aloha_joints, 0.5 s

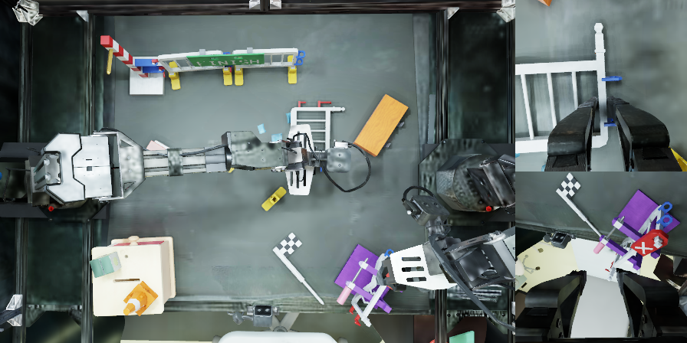R joints 27 -33 36 11 59 114, -169 -229 231, -36 34 -87, -5 -94 -34, 33. L joints 6 37 -13 -5 40 8, 46 -114 21, -2 -42 -91, -100 2 1, 8. Camera 8 -8 853, 2 3 -100, 0 -100 -3
[0.106, 0.645, -0.223, -0.083, 0.690, 0.145, 0.12, 0.466, -0.579, 0.626, 0.195, 1.025, 1.982, 0.52]

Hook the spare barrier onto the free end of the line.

[0.102, 0.592, -0.253, -0.079, 0.744, 0.105, 0.00, 0.452, -0.554, 0.590, 0.173, 1.026, 1.866, 0.52]
